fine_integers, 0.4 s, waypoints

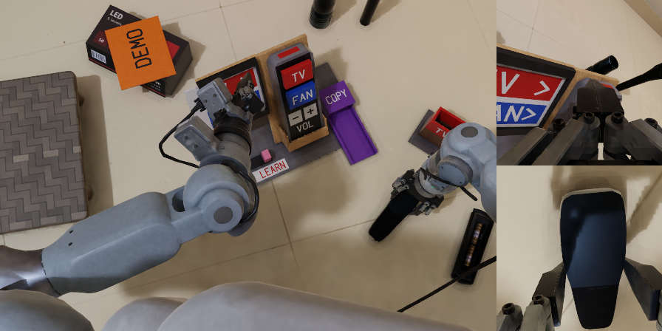R 374 -251 25, -16 10 -98, -52 -86 0, 51. L 485 121 303, 87 2 -50, 38 -67 64, 0. Camera 101 41 1190, 24 5 -97, 20 -98 0
37378,-25149,2464,-29657,8230,2868,5060,48518,12075,30250,22102,9985,12990,0

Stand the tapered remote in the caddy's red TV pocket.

37157,-24766,3536,-29611,8102,2844,852,48518,12075,30251,22105,9980,12973,0
